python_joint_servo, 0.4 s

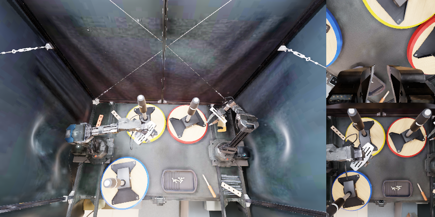R joints -98 12 33 38 98 -155, 206 -365 118, -55 69 -46, -76 -65 -6, 17. L joints 8 -2 -4 -5 83 -134, 32 70 274, -5 -23 -97, 78 -62 11, 19. Camera -217 9 1240, 43 -1 -90, 2 -100 2
right.servo_j([-1.708, 0.202, 0.582, 0.668, 1.705, -2.707])
right.gripper.move(0.017)
left.servo_j([0.145, -0.038, -0.069, -0.087, 1.443, -2.332])
left.gripper.move(0.019)

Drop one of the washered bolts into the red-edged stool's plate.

right.servo_j([-1.737, 0.149, 0.644, 0.639, 1.710, -2.744])
right.gripper.move(0.019)
